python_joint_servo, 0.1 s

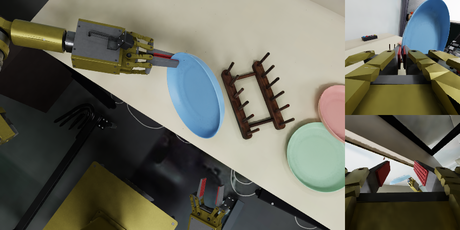R joints -111 68 -142 101 36 49 -75, 465 -209 -42, 85 41 34, -18 82 -54, 52. L joints -132 -90 118 -104 -45 66 2, 631 52 210, 49 -83 -27, -83 -54 15, 4. Torso joints 27. Camera 444 -81 717, 17 12 -98, 57 -82 0
right.servo_j([-1.937, 1.178, -2.485, 1.767, 0.625, 0.862, -1.312])
right.gripper.move(0.052)
left.servo_j([-2.305, -1.571, 2.066, -1.818, -0.781, 1.146, 0.034])
left.gripper.move(0.004)
torso.move(0.027)

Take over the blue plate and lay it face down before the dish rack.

right.servo_j([-1.894, 1.243, -2.569, 1.716, 0.607, 1.006, -1.093])
right.gripper.move(0.047)
left.servo_j([-2.304, -1.609, 2.118, -1.781, -0.824, 1.050, 0.242])
left.gripper.move(0.000)
